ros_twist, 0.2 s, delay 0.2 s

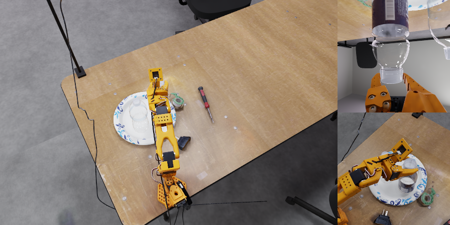R 279 -110 220, 89 -32 -33, 34 94 1, 39. Camera -216 127 908, 46 -26 -85, -49 -87 0

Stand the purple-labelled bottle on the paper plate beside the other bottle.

twist: {linear: {x: 0.014, y: 0.008, z: -0.032}, angular: {x: 0.01, y: 0.03, z: 0.06}}
gripper: {position: 0.000}
